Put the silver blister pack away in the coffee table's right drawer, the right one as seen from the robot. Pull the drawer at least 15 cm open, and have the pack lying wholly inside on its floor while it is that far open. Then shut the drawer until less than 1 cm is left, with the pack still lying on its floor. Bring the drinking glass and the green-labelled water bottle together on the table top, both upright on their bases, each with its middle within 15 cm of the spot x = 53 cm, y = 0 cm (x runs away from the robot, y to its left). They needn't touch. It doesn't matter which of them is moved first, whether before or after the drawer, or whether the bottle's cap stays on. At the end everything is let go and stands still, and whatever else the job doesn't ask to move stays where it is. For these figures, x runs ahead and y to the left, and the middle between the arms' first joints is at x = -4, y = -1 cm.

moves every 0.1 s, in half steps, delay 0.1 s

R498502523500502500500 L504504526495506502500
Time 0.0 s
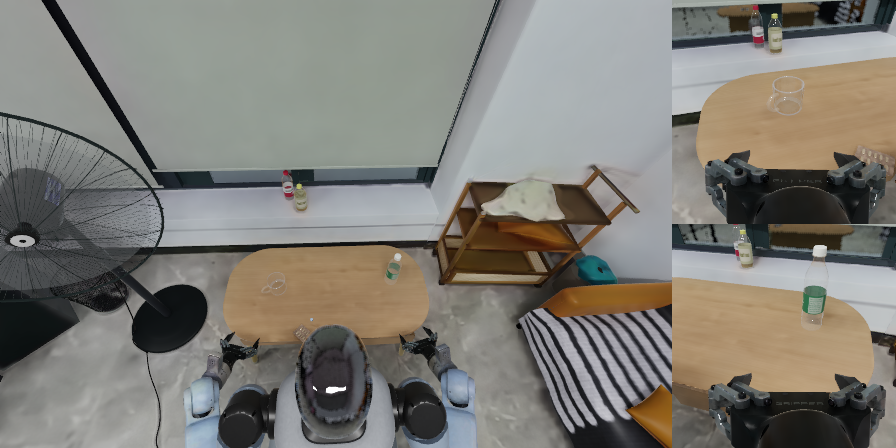C550 R580791359475559577595500531103e579751213 L418791353518558579597500478104e432754209

R498506545500506500500 L508506552491510505500
R496506559502508501500e547528543 L510504568490512507500
R493506560502506501500e555524544 L511506568489514504500e300428567
R492510558500506500500 L511512564486516507500
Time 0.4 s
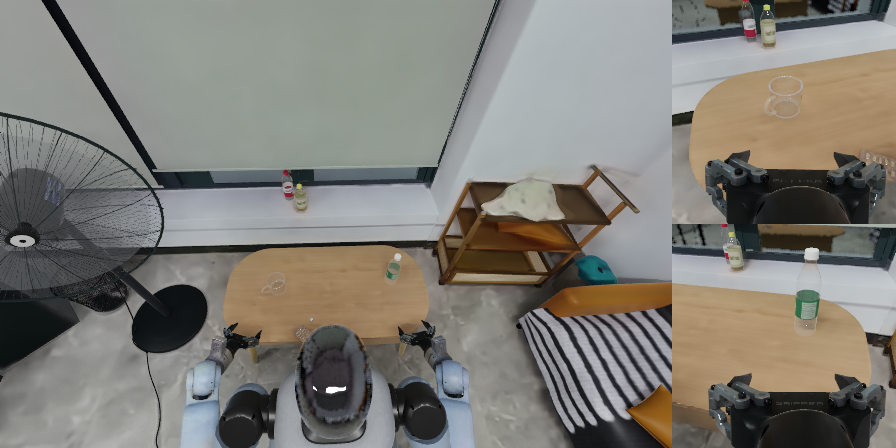C550 R580792368479559578597500526103e585756219 L419791364521563575596501472104e414754219

R493508560500506500500 L507522558485516509500
R494506563502506501500e579502554 L508518560486514507500
R495508561501506498500 L504514565486512507500e388418625
R494512559501506498500 L504512565488514508500e410420631
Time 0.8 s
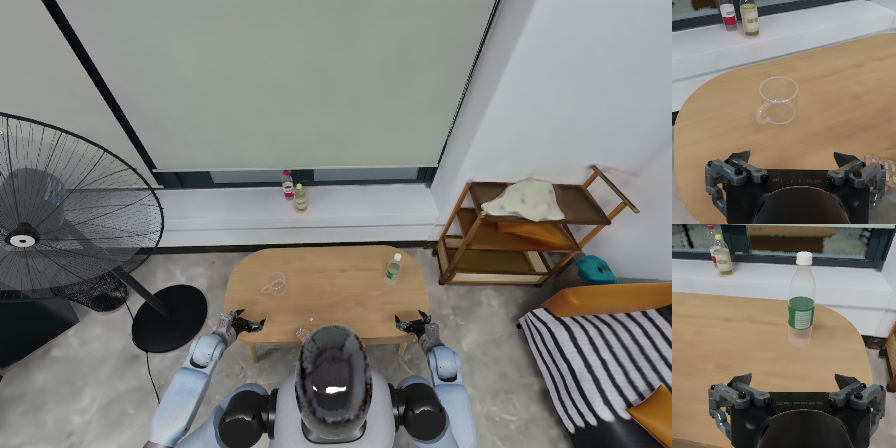C550 R580794380483558579598500521103e596759230 L422794377526571566593501462104e381737239

R491510560500506500500 L503512567488514508500
R494510559500506500500e559500570 L502512569488512508500
R496508559501506498500e548504569 L500508570490512509500
R496510559500508500500 L499506572490512509500e483466613
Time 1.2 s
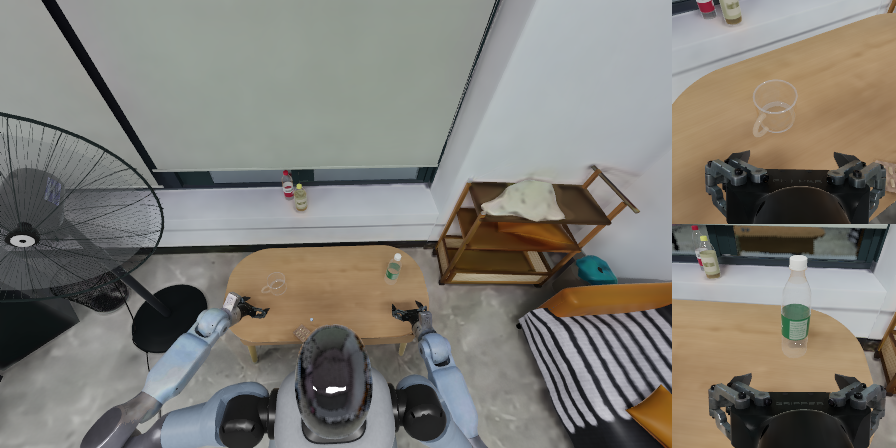C550 R579795392488558580599500515103e608761243 L424796390529578556588501453104e367723265

R495508561500506500500 L503504573489512506500e490456618
R496504538e527498547 L496502553493508506500e493458584
R499504532500504500500 L492500558492508508500e497456586
R498506534 L492498558492510508500e501456586
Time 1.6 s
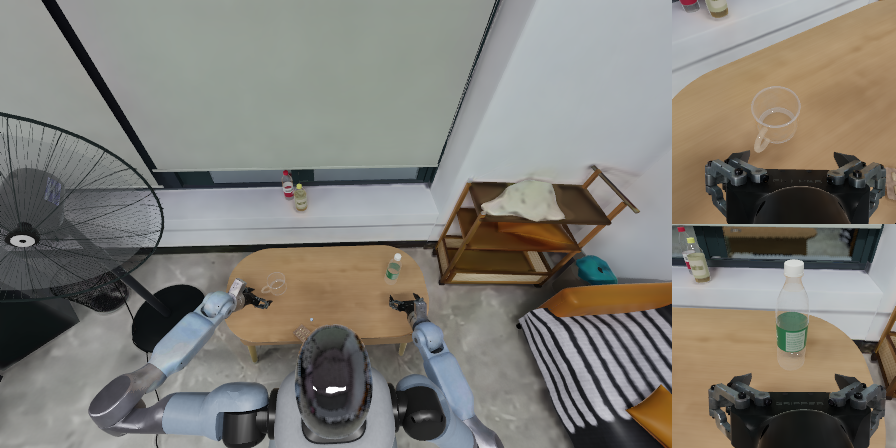C550 R578797402491558581599500511103e612763255 L426798399530582549585500447104e365718281

R495504535502504501500e522496545 L497496556493510506500e506462581
R500504524e536478533 L495496541496506505500e506472555
R499504517 L493496532498502504500
R498504519500502500500 L499502522497502503500
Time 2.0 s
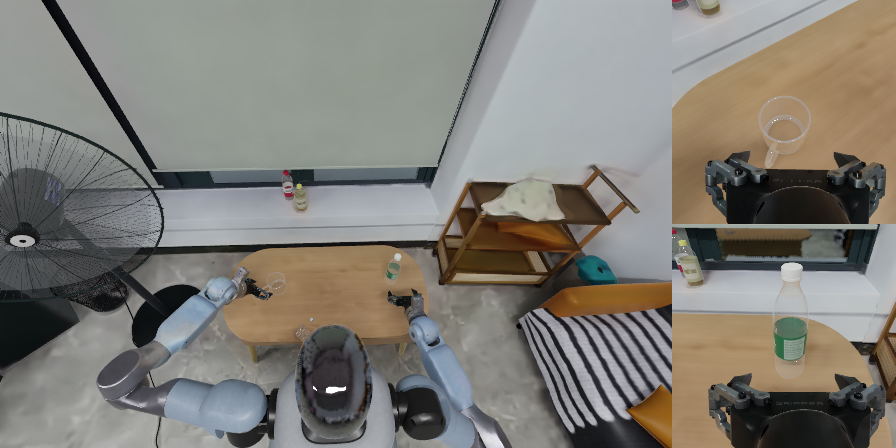C550 R577797408492557582600500509103e616762262 L425798408530584544582500443104e366712294

R500502520e524484530 L503504519495504502500
R498504514500502500500e535472531 L501502518
R503502512 L497502516497502501500
R498502510 L500502511
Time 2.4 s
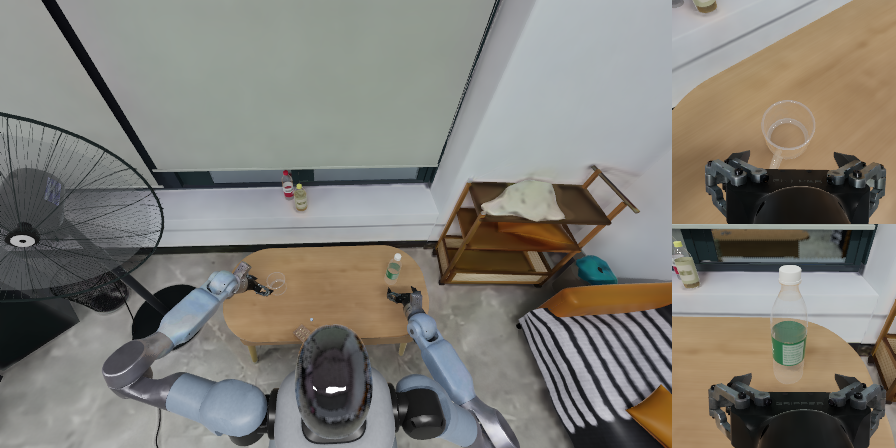C550 R577798411494557582600500508103e620759267 L426799411531586541581500441104e367710300

R501500512500502500500e524478526 L499502513499502502500
R500502511e533468530 L500502511497502503500
R500502509 L500502509e506482522
R500502504 L499500506
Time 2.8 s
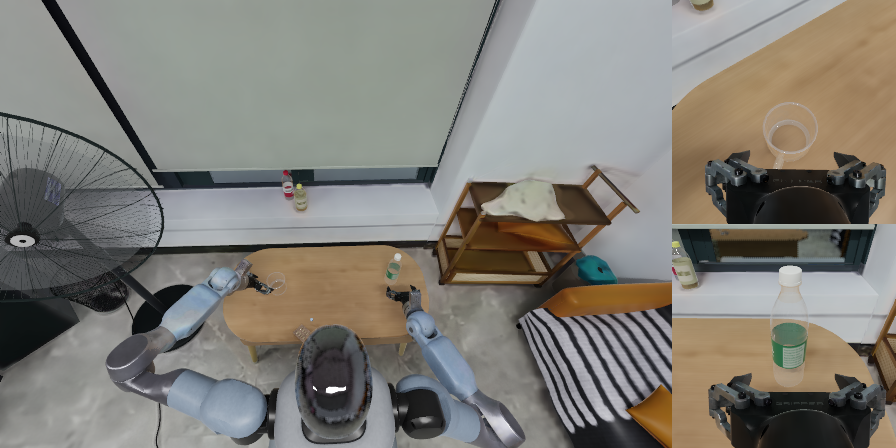C550 R577798413494557582600500507103e624756270 L426799413530587540580499440104e368708303

Re508490508
Re508490508
hold
hold
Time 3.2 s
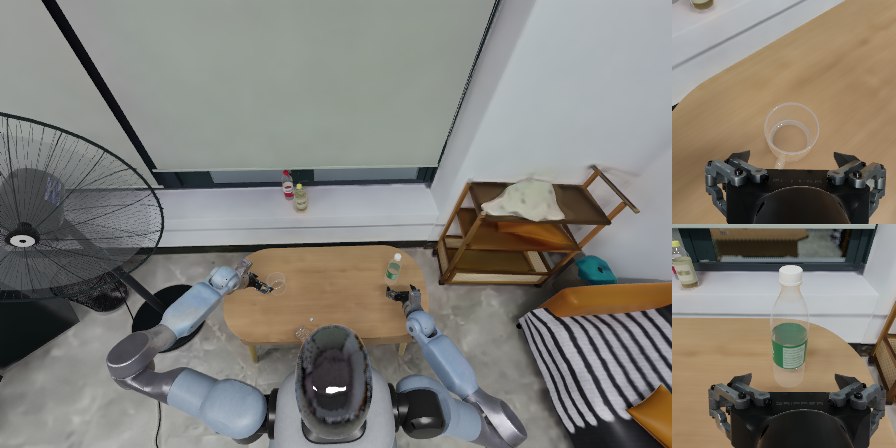C550 R577798413494557582600500507103e624755272 L426799414530587539580499440104e369707304

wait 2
R498504525 L510524511
R495508550 L523546523
R495508561e499506567 L524560519
R495510561e505496568 L518558519
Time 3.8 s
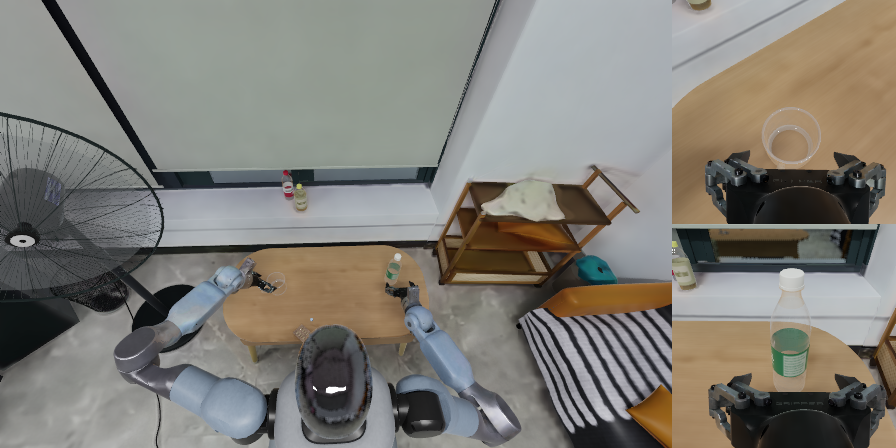C550 R576799420494557582600500507103e623757277 L429804417530587540580500440104e370709309

R500508559 L513556519
R500508555 L515554520e521504542
R498510549e496496553 L513552519e521502542
R498508543e504488550 L507546518
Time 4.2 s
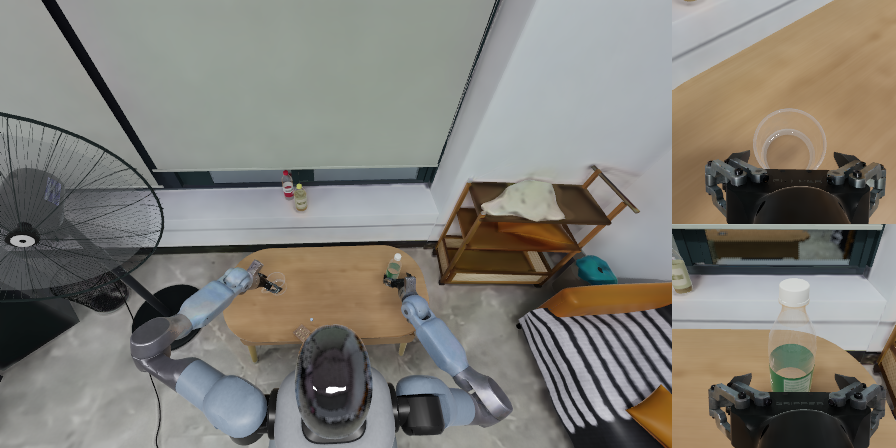C550 R575801431494557582600500507103e622758288 L433815422531587540580499440104e374712316

R503504532 L505534513
R502502516500502500460 L501520503500500500470
R498504504500502500460 L498506499500500500470
R498504499498500499460e507492505 L496502498500500500478
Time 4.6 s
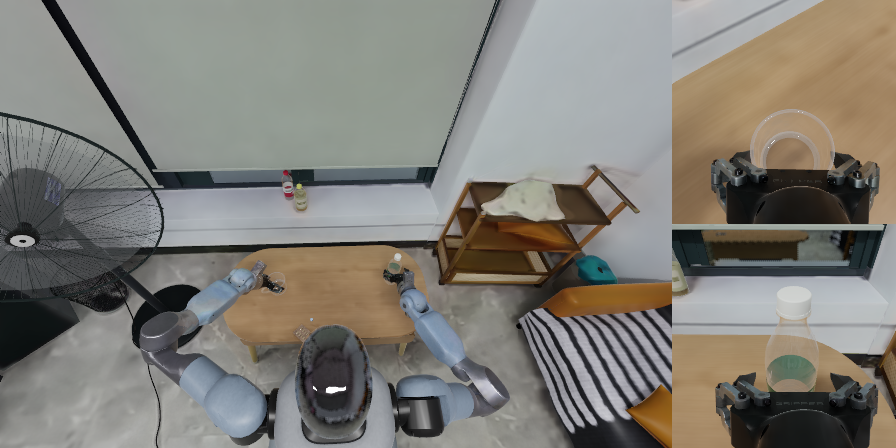C550 R575801437495557582600500506084e622757295 L434820424531587540580500440093e377714321

R498502499498500499476e507490505 L497502497500500500485
R502498501500500500487 L497502497498500499485
R502498501500500500488 L497502497498500499485e501492503
R502498501500500500488
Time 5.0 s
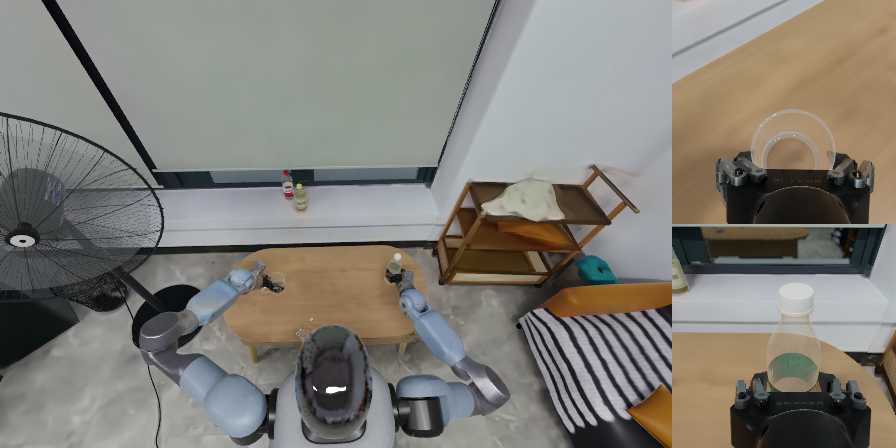C550 R575802436495558581600500506063e623756295 L434820424531586540580499440090e377713321

R502484501 L498488499
R502468501 L500472500
R499454502 L502458501
R497444507e526462516 L504452506
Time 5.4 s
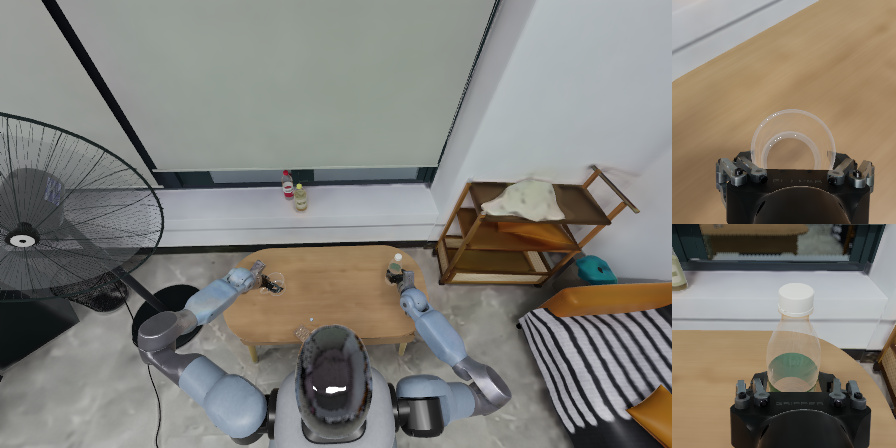C550 R575801435495560580600500506063e624755295 L433818423530587538580499440090e376712320

R497460507e522466514 L508466508e497476501
R499476508 L506480507e502482505
R494490504 L502492505
R496490505 L505492504
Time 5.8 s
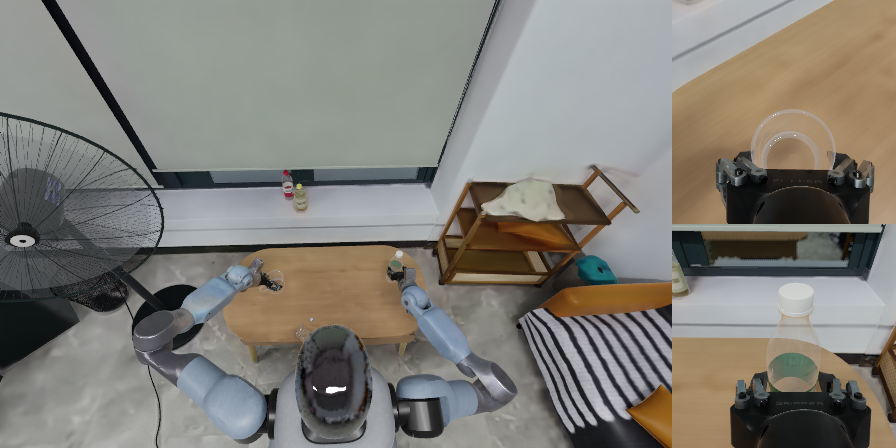C550 R576796436495559581600500506063e626751297 L433814423530587539580499440090e376709320

R498488505 L506492507
R498488505 L506492507
R498490504 L505494504
R499494502
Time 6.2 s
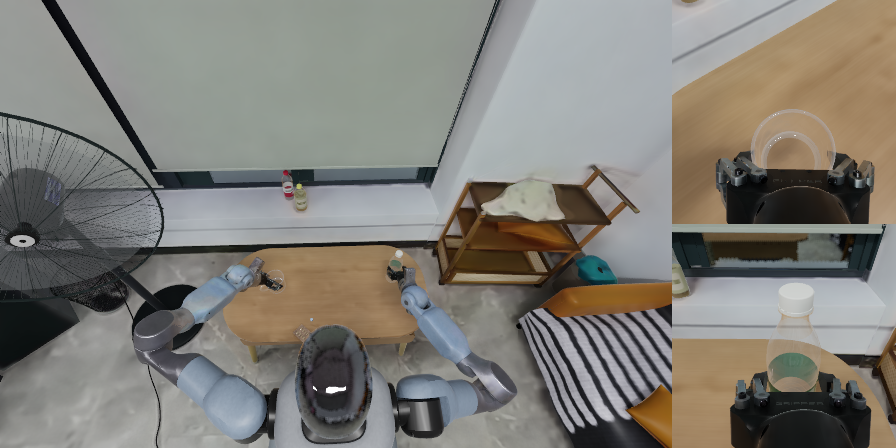C550 R575795436495558581600500506063e626751297 L434813423531587539580499440090e376708320

R499496502
hold
hold
hold
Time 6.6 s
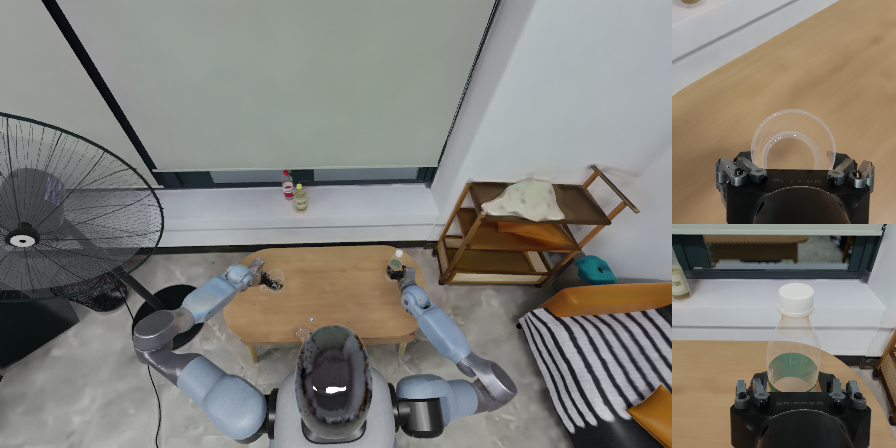C550 R575795436495558581600500506063e626751297 L434813424531587539580499440090e376708320

hold
R476500496500494500490 L518500499
R449500491500488500490 L538502499
R431502487500484500490 L552502497
R428504486500484500490e503488519 L554502496
R429504486500484500490e505484524 L552500497e515488526
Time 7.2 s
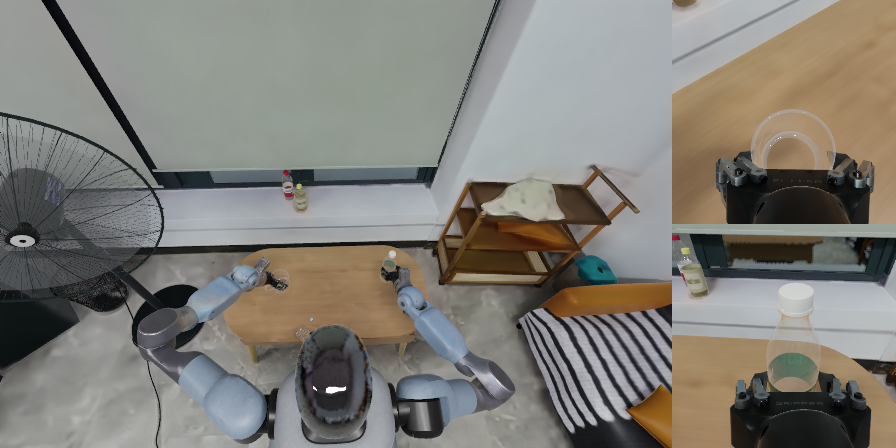C550 R565795435488558581599500514063e626751299 L441813424531587539580499440090e377709322

R432500490501484498490 L552500497e518484530
R432500490500486500490 L549500498
R427502487500484500490 L547502497
R428502486500484500490e497492527 L551504494
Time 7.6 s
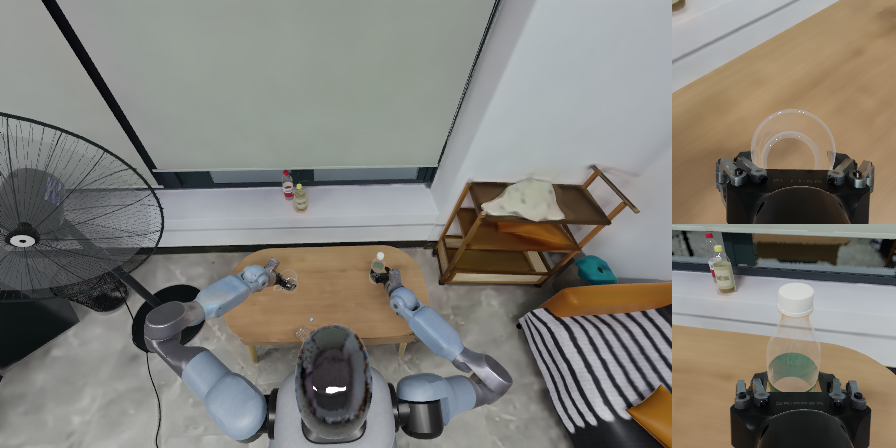C550 R552795432480558579597500524063e625750303 L451813424531587540580499440090e381707328

R429502486500484500490e498488530 L552502497e522490529
R433500488501484498490 L552500497e525484533
R431502489500484500490 L549500498
R428504486498484499490 L546502499
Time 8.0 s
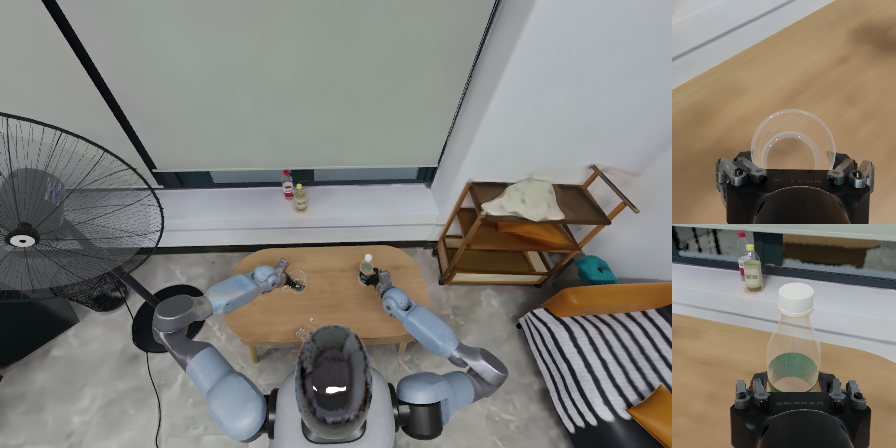C550 R538795430471557577594500535063e624750308 L461813423531587539580499440090e385706333

R431502487500486500490e490496533 L550502496
R431502489500486500490e491490535 L547504497e526488529
R437502490500486500490 L541506496e528482530
R459502493500490500490 L521504498
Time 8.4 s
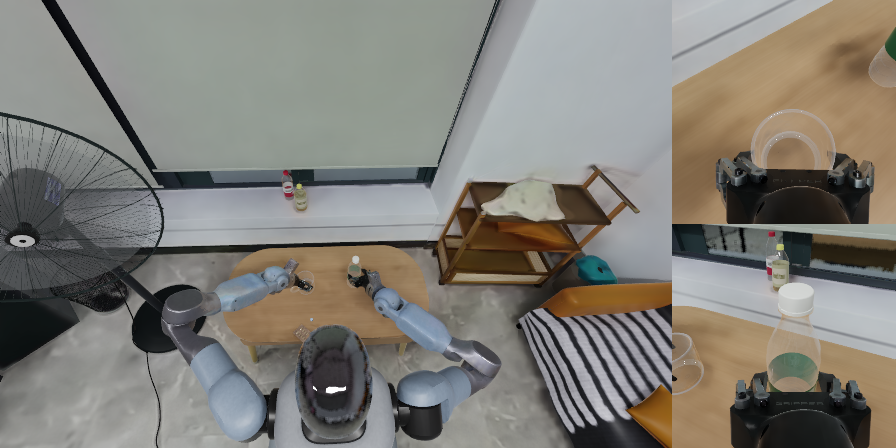C550 R524795427463557573589500545063e621750313 L471814422531587539580498440090e389706338

R470508493498492499490 L506508501
R469510495499492497490e498486525 L504512502
R466510494500492500490e499482528 L504514500e515486515
R484506497 L500510500e514478513
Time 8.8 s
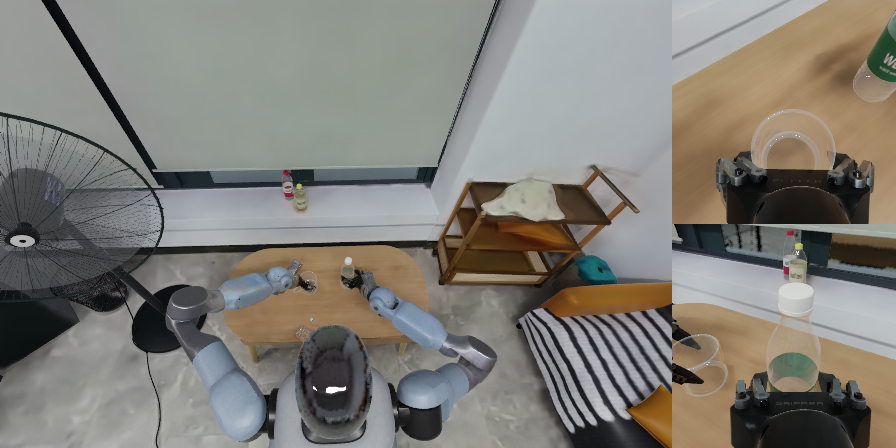C550 R516796426459558571586500550063e619750317 L474815422531587539580498440090e392705340

R496514500 L496510500
R497520501 L495510502
R496520498e501488512 L498514499
R497516497e505482513 L500510500e511490509
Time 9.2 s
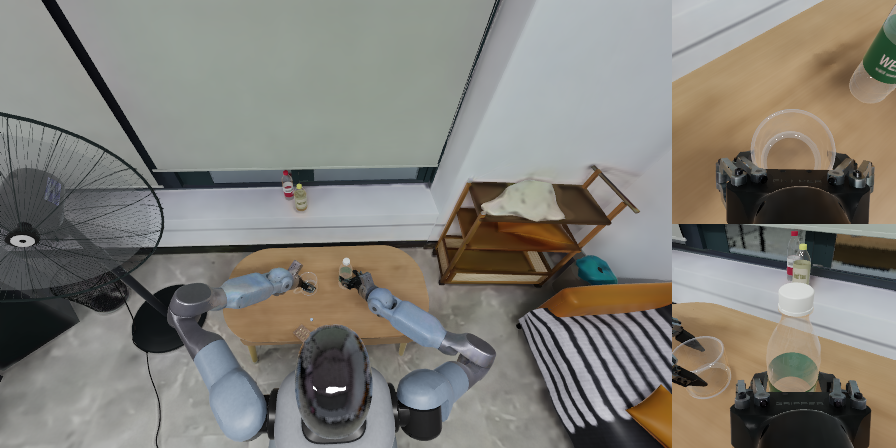C550 R514798426458557570586500551063e619748319 L474817423531587539580499440090e393703342

R500510500 L498510499e513486510
R501510503 L497508501
R502516501 L495508502
R500518500 L497510501
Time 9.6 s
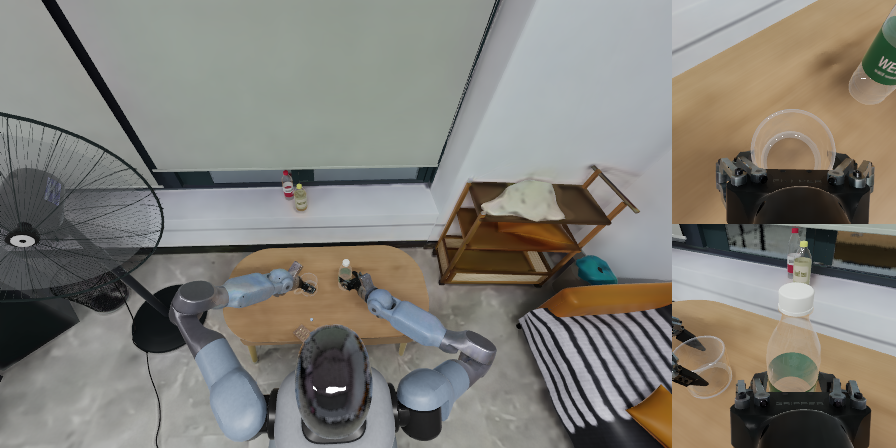C550 R514799426458557571586500551063e620746320 L474819422531587539580499440090e395701343

R497518497e501492507 L498510499
R498512495498500499530e501490507 L499508497499500502514
R503504499499500497530 L500504500499500502514e507494505
R502504501501500498523 L498502499500500500512
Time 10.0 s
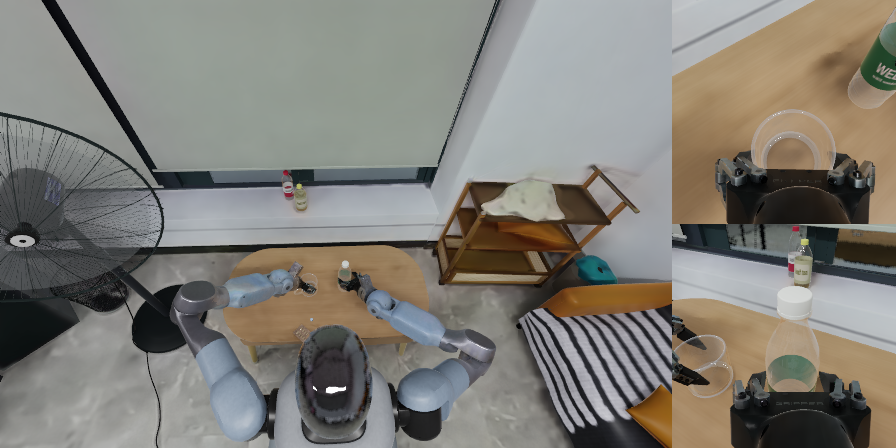C550 R514800426458557571586500551077e620746321 L474820423531587539580499440095e395702344

R503516493496500498507 L496504498
R504518491 L493506497
R502514495 L497506497
R502510496 L496504498
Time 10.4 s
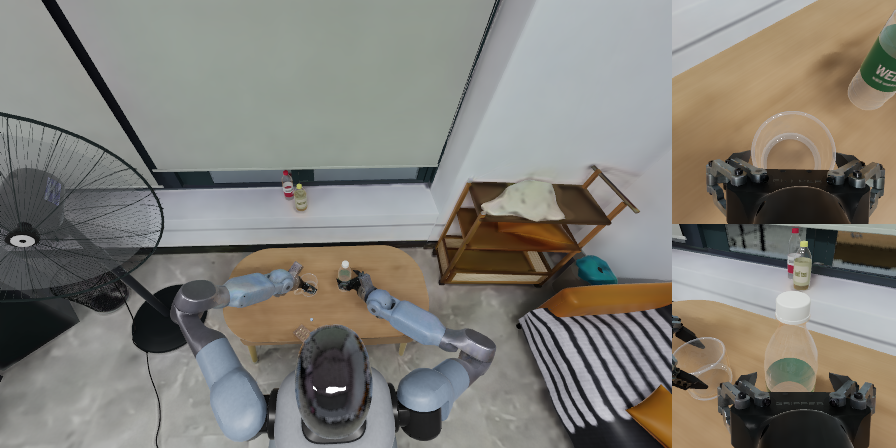C550 R514800426458557571586500551091e620745322 L474820423531586539580499440102e396701344

R502506496
R499504497
hold
hold
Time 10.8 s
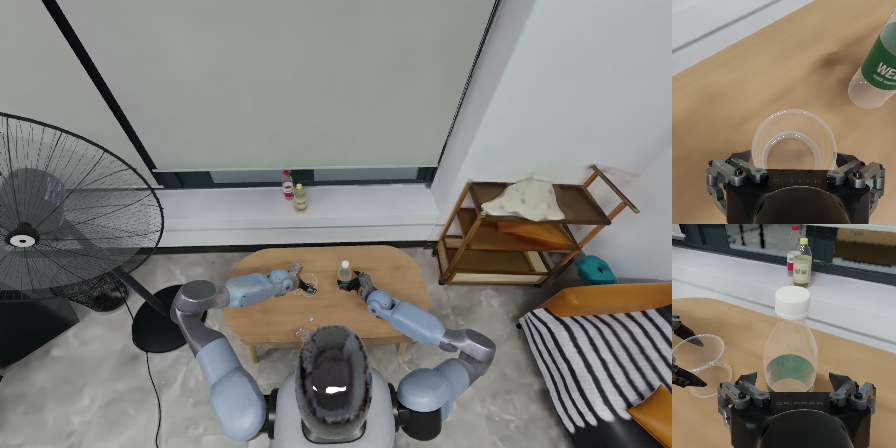C550 R514801426458558570586500551091e620745321 L474820423531587539580499440102e395701343

R514496478 L492474488
R526492455 L483448475
R521492463 L488454484
R512490468 L491454481
R518488464 L484444471
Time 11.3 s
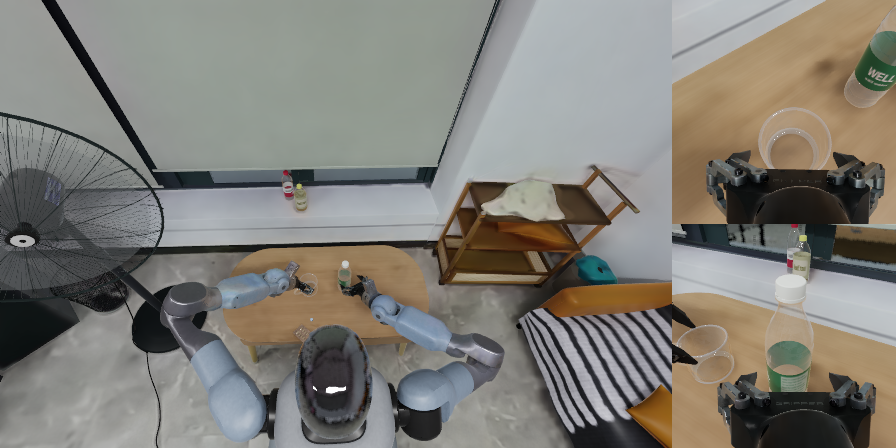C550 R518801419459558570586500551091e625742316 L471813419531587539580499440102e391697339

R524490460 L481436474
R533496455502496501500 L475448467504498500500e467462457
R545500452502492501500 L468458459505496498500e461468445
R555512454500488500494 L459474449506494496500
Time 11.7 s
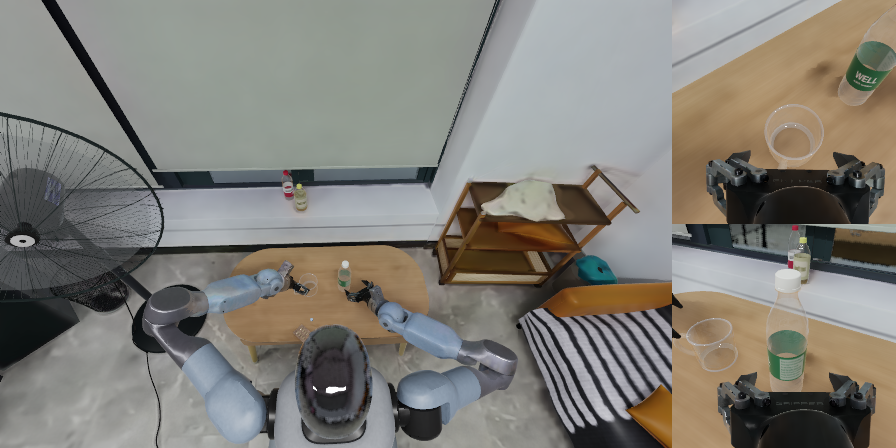C550 R525800411457557570585500553091e631737309 L465802413530586541581500441102e384691331

R556516461500486500494 L458482451511494494500
R563520467499488497491 L458488447510494493500
R565520467499488497494 L458488447507492494500
R562520468500488500491 L458486451510492493500
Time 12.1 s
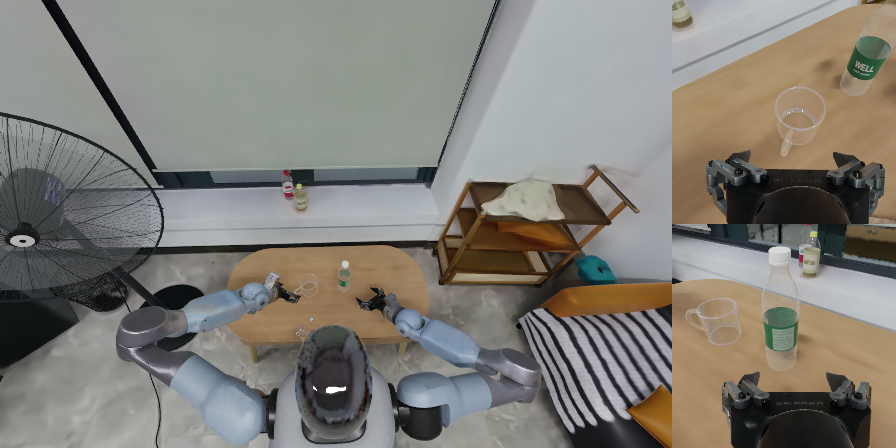C550 R536803403450558565579500561084e638725300 L455799403531582548584501445102e374691315

R566522470500488500494 L459488449510492493500
R567524468499488497492 L458490447510492493500
R568522469499488497494 L461486450510492493500
R565522467500488500492 L460488447508492492500
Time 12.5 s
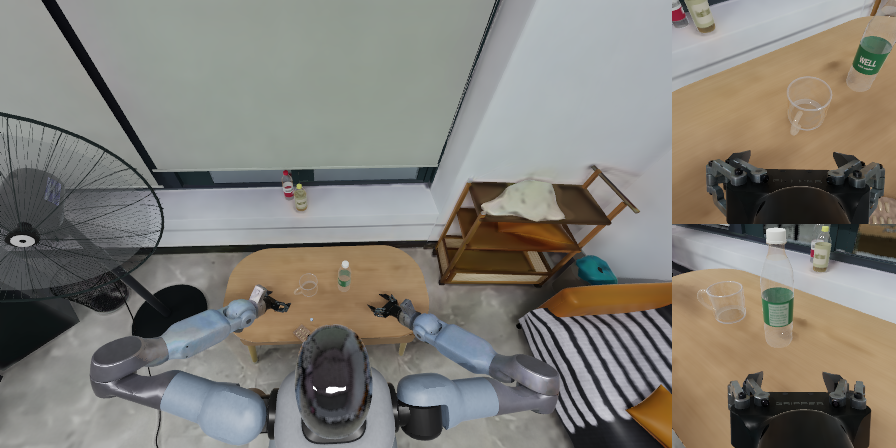C550 R548807396444558560573500568075e641715293 L445797394531577556587501450102e366695295

R568522469501488498494 L460486452510492493500
R568524469499486497492 L458488451510492493500
R568522469499488497494 L460488452510492493500
R570522470499488497492 L456488450510490493500
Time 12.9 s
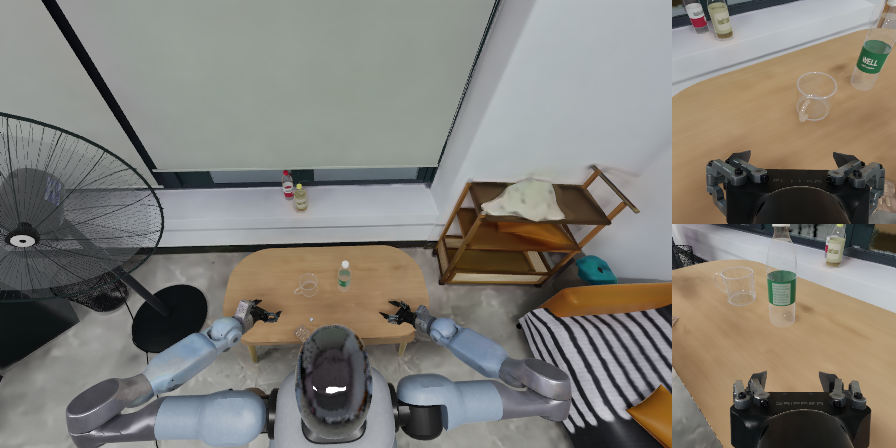C550 R561810389438558554566500575066e643709289 L436794384531571563589501455102e364702270

R567522466499488497494 L458488451510490493500
R569522472501488498492 L457488453508492492500e529506395
R568524469500488500494 L458486457510492493500e531492409
R570524470499488497492 L472494474505494498500
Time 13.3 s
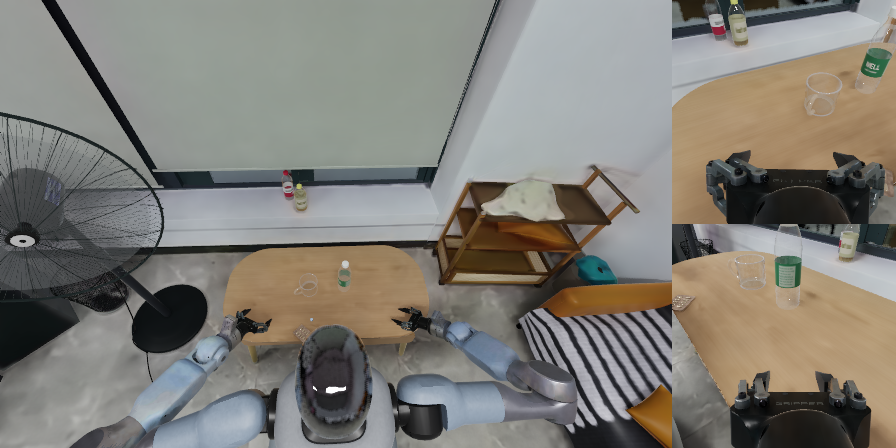C550 R573814382433558547558500582057e643705287 L427792374530565569592499461102e369707248

R571522468499488497494 L493500490
R568520469501488498492 L503494503
R571524468501488498494 L503494503
R568522469499486497492 L504496502
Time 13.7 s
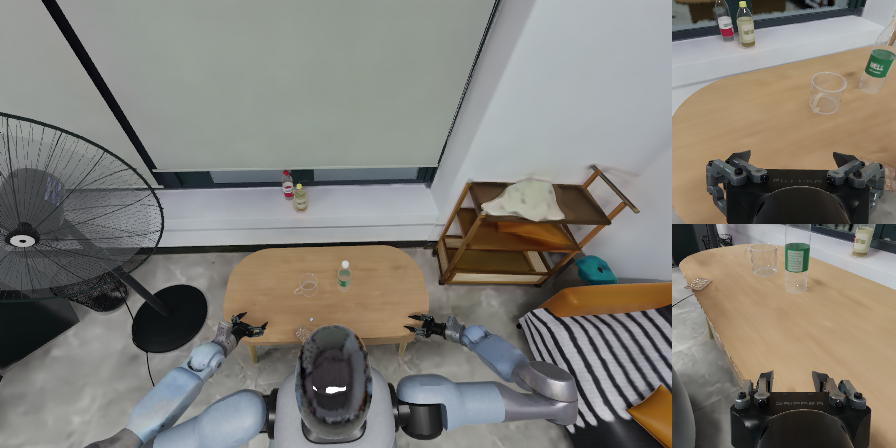C550 R586818375429558540550500587049e643705287 L425792372529565571593499463102e371707242

R568522469499488497494
R567526473501488498491
R563536471499486497494
R552550481501486498495e491564505
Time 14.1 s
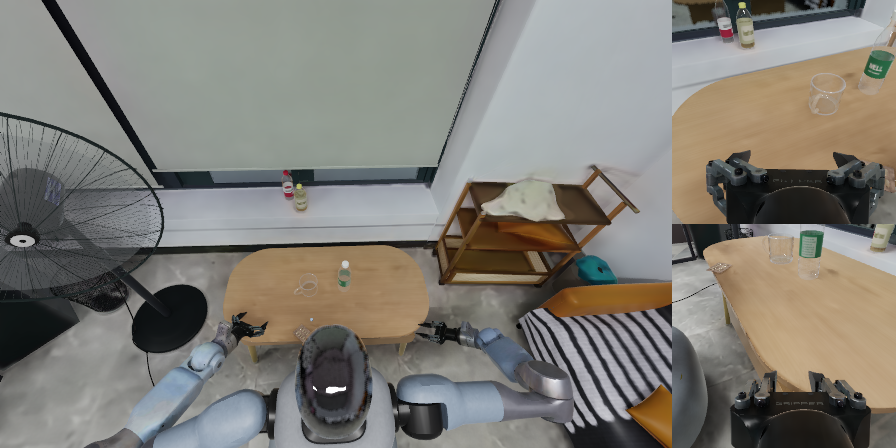C550 R598823368426559532540500592039e642709288 L425792372529564571593499462102e371707242

R542560488501488498500e487580505
R527540492
R516536503500496500500
R506540507502494501500
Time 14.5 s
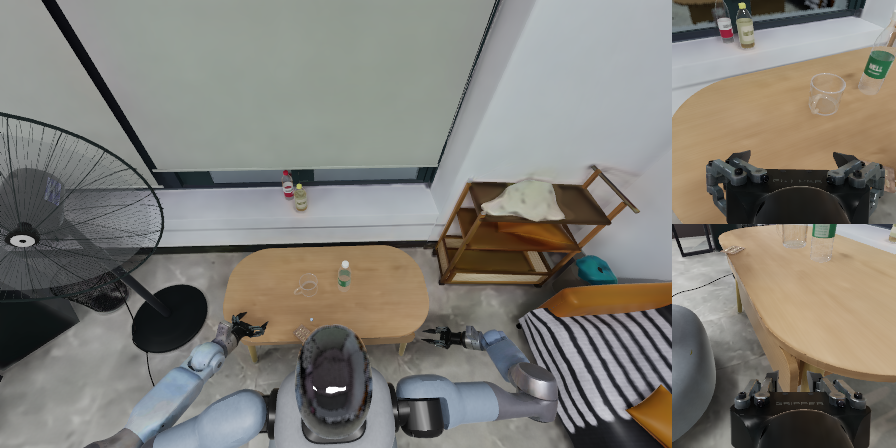C550 R604833365424559526533500594036e641721290 L425792372529564571593499462102e371707242

R501542507500494500500
R508522508
R505516509
R502520505503498499500
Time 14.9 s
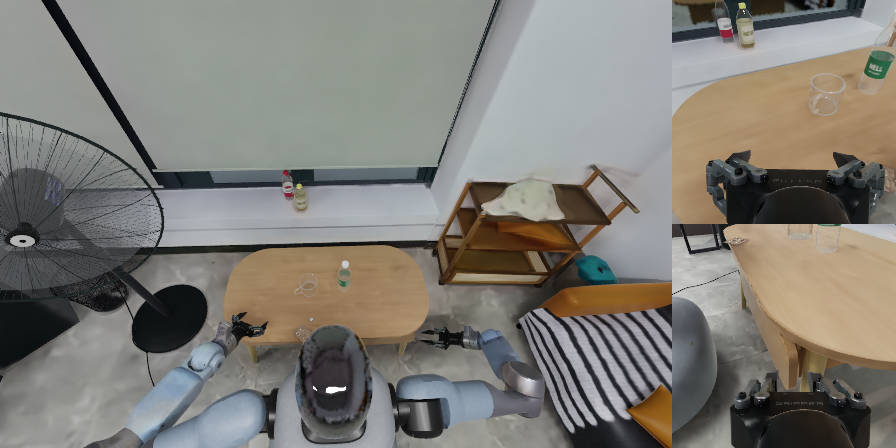C550 R605840366423559524530501595036e638729293 L425792372529564571593499462102e371707242

R498520504e487536499
R500514504500496500500e487534494
R503512503
R504512506
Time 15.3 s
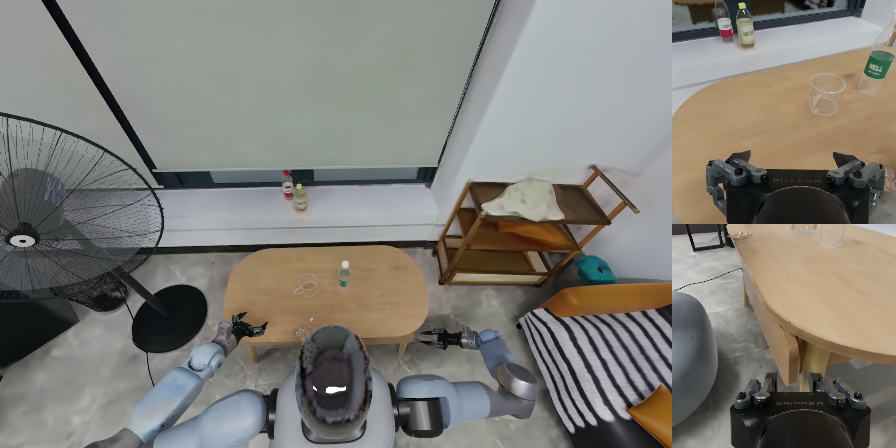C550 R604843366422559522528500596036e636735293 L425792372529564571593499462102e371707242

R503510503
R500508504503498499500
R500508504
R500504504
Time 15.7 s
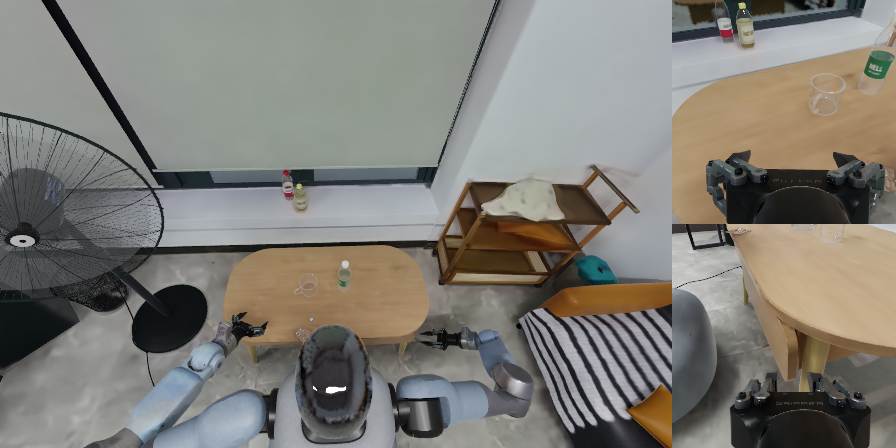C550 R605846367422559522528500596036e635737293 L425792372529564571593499462102e371707242

Re495512498
Re495510496
hold
hold
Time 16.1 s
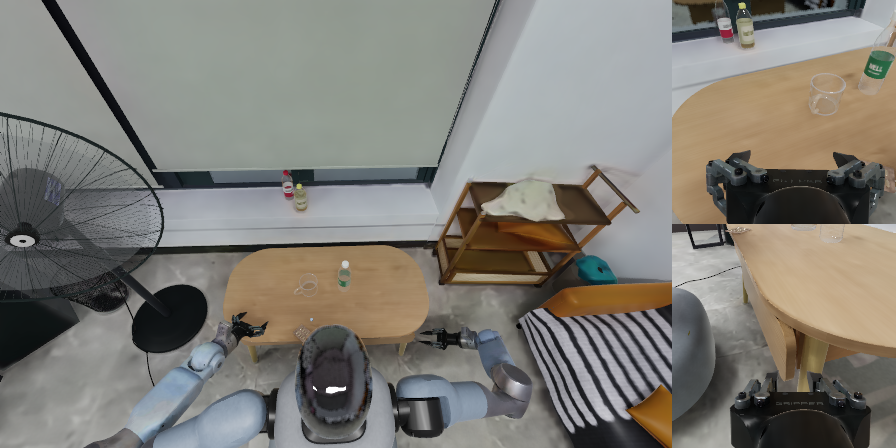C550 R605846367422559522527499596036e634739293 L425792372529564571593499462102e371707242

hold
hold
hold
hold
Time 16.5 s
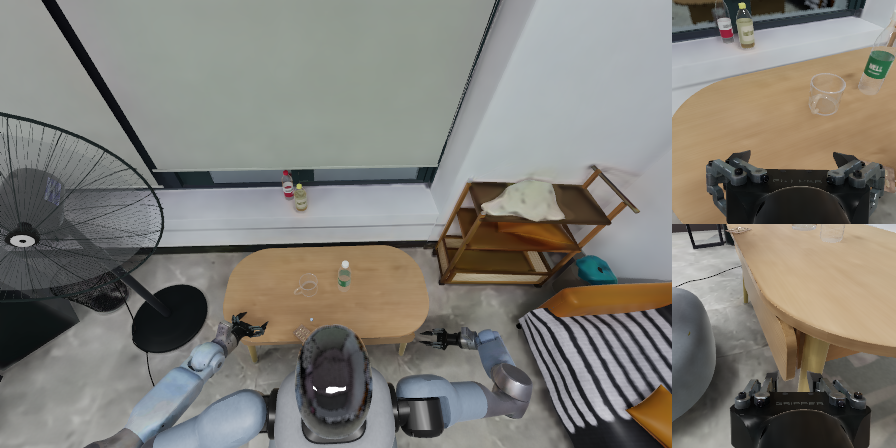C550 R605846367422559522527500596036e634739293 L425792372529564571593499462102e371707242

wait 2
R481514503
R463528505
R455528504
R462524503
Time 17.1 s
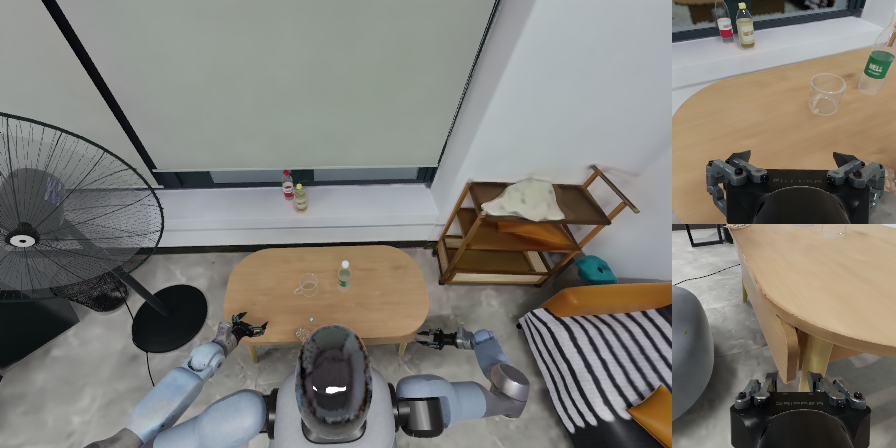C550 R600850368423559522527499596036e633741293 L425792372529564571593499462102e371707242

R469520502e487526494
R467520501e486528492
R479510502501500503473
R493502501499498502473
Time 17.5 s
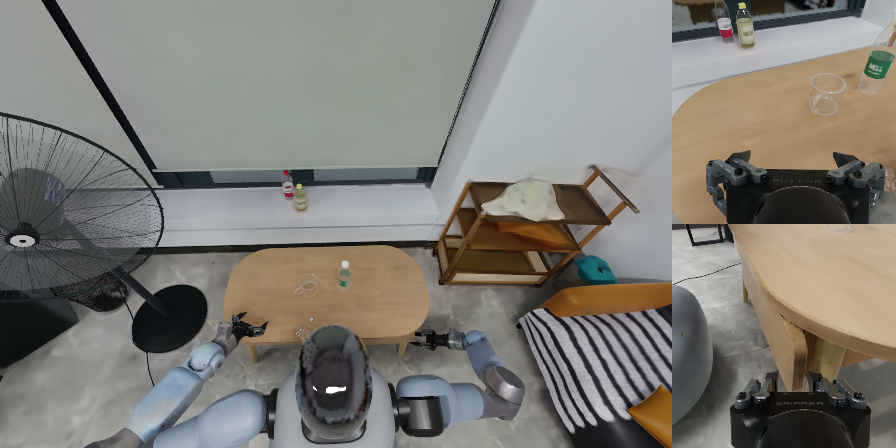C550 R594854368422559522527500596032e631745292 L425792372529564571593499462102e371707242

R502498501500500500482
R501498503501500498487
R501498503500500500487
R501498503502500501487
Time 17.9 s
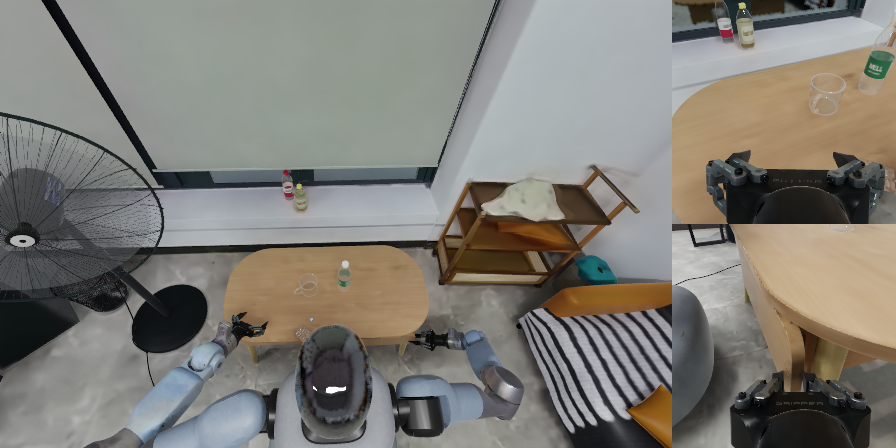C550 R594854368422559521526500597023e631745292 L425792372529564571593499462102e371707242

R502498477
R502500451
R504500432
R502500431
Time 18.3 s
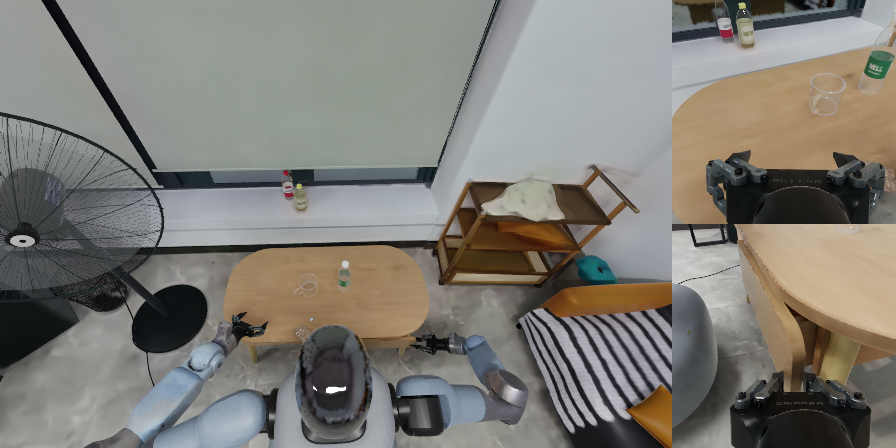C550 R594854362422559522526499596023e632743289 L425792372529564571593499462102e371707242

R503500429e512478453
R503500429e510482452
R503500429
R503500429
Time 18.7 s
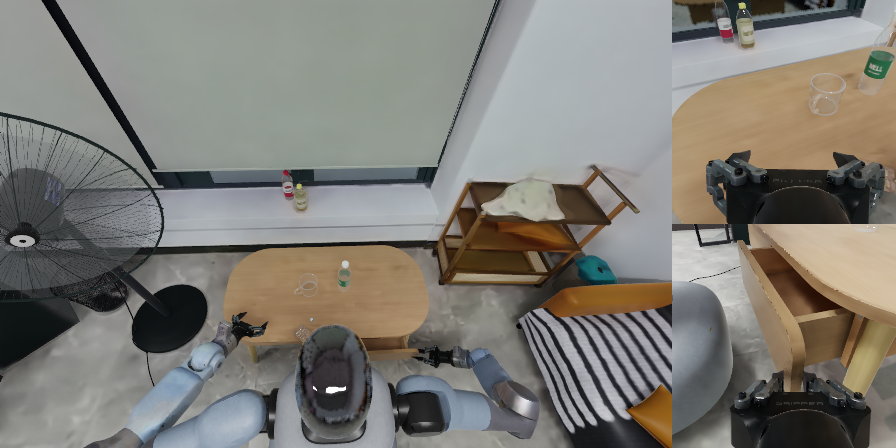C550 R595854349422559522526499596023e635739281 L425792372529564571593499462102e371707242

R502500457
R502500461e501492472
R502500461e501494468
R502500457
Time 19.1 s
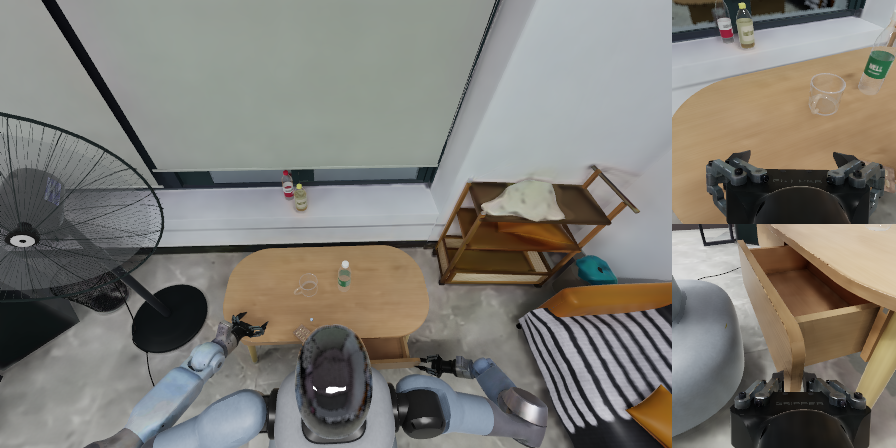C550 R595854339422559522526499596023e636735276 L425792372529564571593499462102e371707242

R501500474
R499500478
R500500476
R500500476e496502474
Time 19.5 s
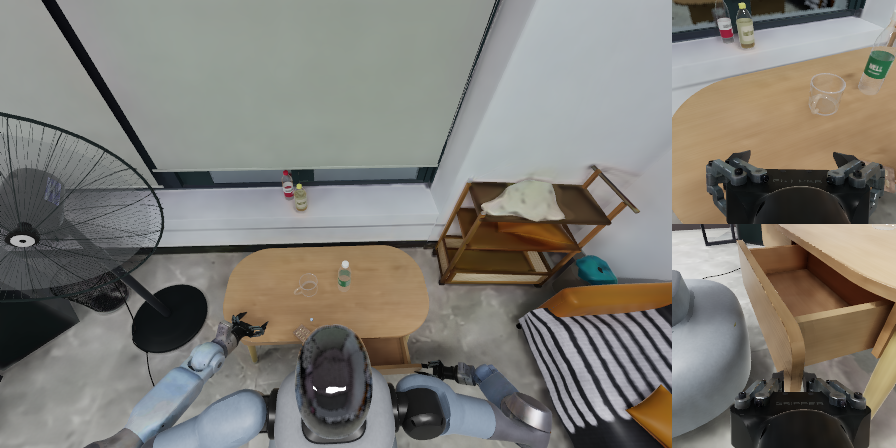C550 R595854334422559522527499596023e637734273 L425792372529564571593499462102e371707242

R499500482
R500500485
R500500485
R500500485
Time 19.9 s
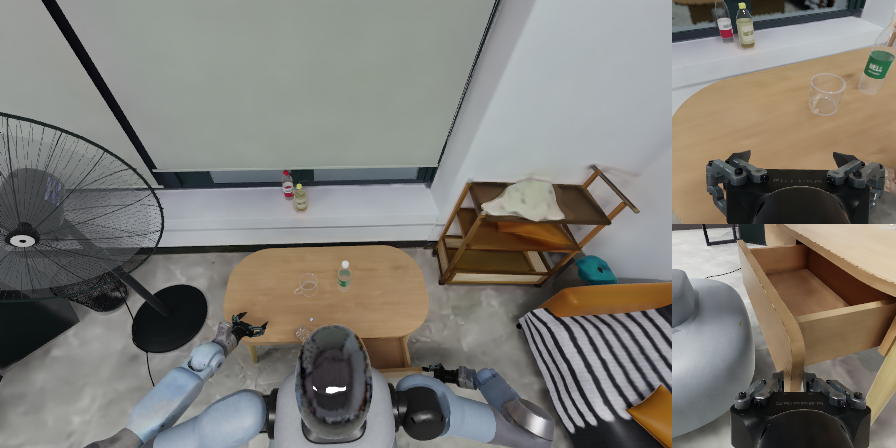C550 R595854331422559522526499596023e636734269 L425792372529564571593499462102e371707242

R500500485
R499500488
R499500493498500499515
R500500496498500499515e498504490
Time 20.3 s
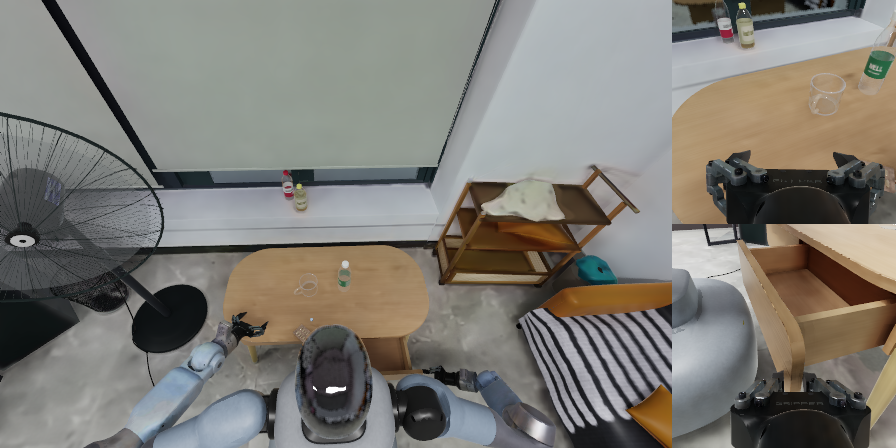C550 R596854329422559522527499596024e636734267 L425792372529564571593499462102e371707242

R499500497500500500512e495506491
hold
R500502496
hold
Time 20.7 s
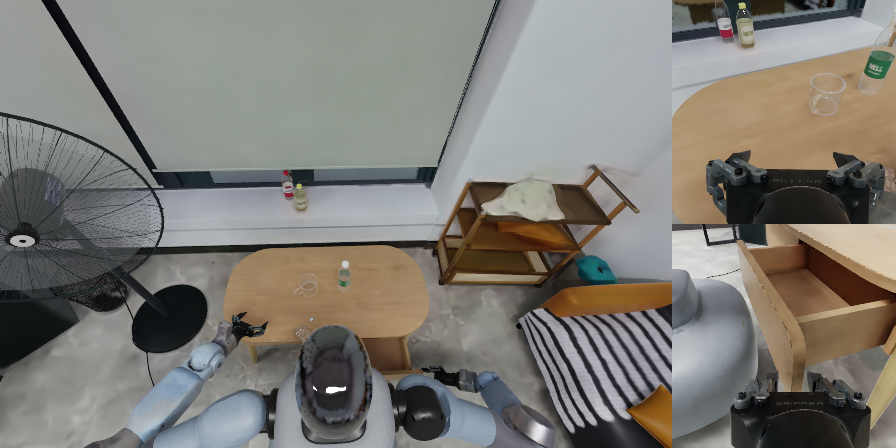C550 R595854329422559522527500596036e635735266 L425792372529564571593499462102e371707242

hold
hold
hold
hold
